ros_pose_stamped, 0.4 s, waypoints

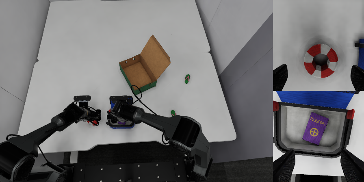R 240 21 103, 14 2 -99, 5 -100 -1, 61. L 267 199 87, 26 0 -97, -5 -100 -1, 90. Camera -21 -36 939, 44 -2 -90, -5 -100 -1
right_pose: {position: {x: 0.2400, y: 0.0215, z: 0.1032}, orientation: {x: -0.997, y: -0.026, z: -0.071, w: 0.009}}
right_gripper: {position: 0.0613}
left_pose: {position: {x: 0.2672, y: 0.1987, z: 0.0872}, orientation: {x: -0.991, y: 0.025, z: -0.131, w: 0.002}}
left_gripper: {position: 0.0902}

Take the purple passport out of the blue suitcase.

right_pose: {position: {x: 0.2358, y: 0.0361, z: 0.1016}, orientation: {x: -0.996, y: 0.026, z: -0.087, w: 0.004}}
right_gripper: {position: 0.0600}
left_pose: {position: {x: 0.2674, y: 0.1963, z: 0.0903}, orientation: {x: -0.991, y: 0.019, z: -0.133, w: -0.004}}
left_gripper: {position: 0.0900}
